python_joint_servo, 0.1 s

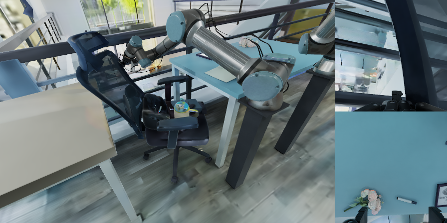R joints 45 -127 111 -94 -71 -40, 369 -372 425, 46 1 -89, 3 100 2, 87. L joints 109 -24 56 -171 -92 1, 893 758 53, 73 23 -64, -30 95 0, 0. Camera -342 996 459, 72 -35 -60, -48 -88 -7
right.servo_j([0.777, -2.214, 1.932, -1.635, -1.234, -0.704])
right.gripper.move(0.087)
left.servo_j([1.911, -0.425, 0.969, -2.986, -1.597, 0.018])
left.gripper.move(0.000)

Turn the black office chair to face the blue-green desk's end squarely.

left.servo_j([1.933, -0.413, 0.950, -2.979, -1.583, 0.006])
